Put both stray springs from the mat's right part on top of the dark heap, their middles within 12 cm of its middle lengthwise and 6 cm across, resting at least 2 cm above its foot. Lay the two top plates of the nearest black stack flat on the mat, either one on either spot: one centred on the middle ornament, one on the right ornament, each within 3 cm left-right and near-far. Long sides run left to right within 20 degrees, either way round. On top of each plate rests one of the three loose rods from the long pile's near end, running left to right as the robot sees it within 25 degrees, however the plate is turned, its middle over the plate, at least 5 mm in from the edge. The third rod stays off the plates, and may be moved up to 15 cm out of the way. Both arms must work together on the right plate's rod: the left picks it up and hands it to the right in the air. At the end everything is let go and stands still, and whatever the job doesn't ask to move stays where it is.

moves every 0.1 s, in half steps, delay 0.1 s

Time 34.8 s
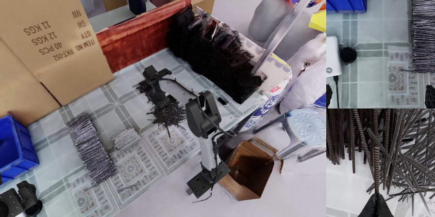C559 R496695378489598514567518428003 L397640262476587543584497554094

R516484566504512509500
R514498553502508508500
R508508540500506507500
R506514544503506507500
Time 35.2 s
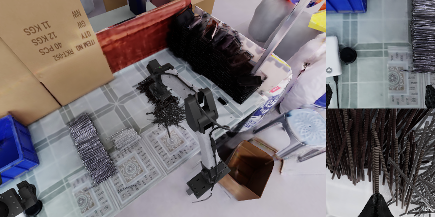C559 R499697386488598515563520425003 L397640262476587543584497554094

R504512547505506508500
R503500544506506509500
R498496541508504510500
R496494540510504511500
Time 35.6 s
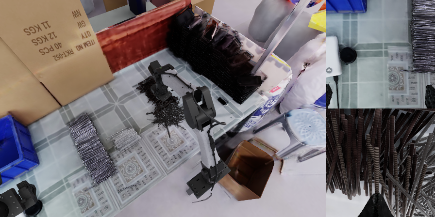C559 R500701388489599513562517423003 L397640262476587543584497554094

R496496537510504511500
R498502537508504510500
R501508533506504509500
R503512530505504508500
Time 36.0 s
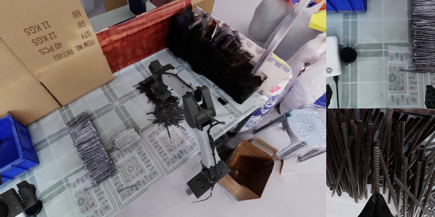C559 R500702390487598516561520424003 L397640262476587543584497554094

R503508525503504507500
R503504521504502505500
R503500518504502505500
R503498518504502505500
